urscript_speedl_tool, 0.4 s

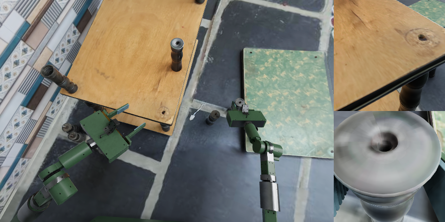R 334 883 298, 1 57 82, 100 0 -2, 47. L -139 593 160, 69 34 63, 67 1 -74, 86. Base. Camera 1009, -4 96 29, 100 4 0

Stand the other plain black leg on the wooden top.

speedl(in_tool([0.028, -0.013, -0.040, 0.02, 0.00, -0.01]), a=5) # right
rq_move(250) # right
speedl(in_tool([0.000, 0.000, 0.000, 0.00, 0.00, 0.00]), a=5) # left
rq_move(0) # left
set_base([0.000, 0.000, 0.000])
